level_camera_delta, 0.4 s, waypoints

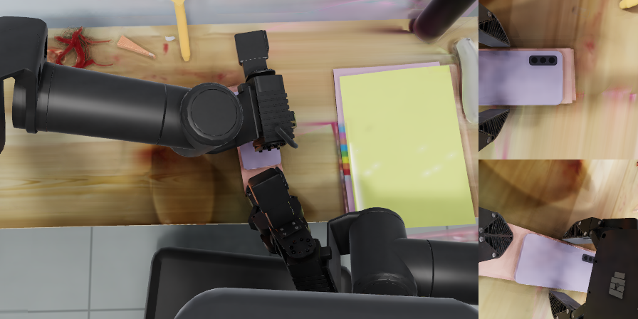R 36 823 104, -27 79 55, 90 0 44, 0. L 31 824 205, -2 99 14, 99 0 17, 80. Camera 846, 0 98 18, 100 0 0

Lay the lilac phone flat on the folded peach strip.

R500494500 L490470495499499500509
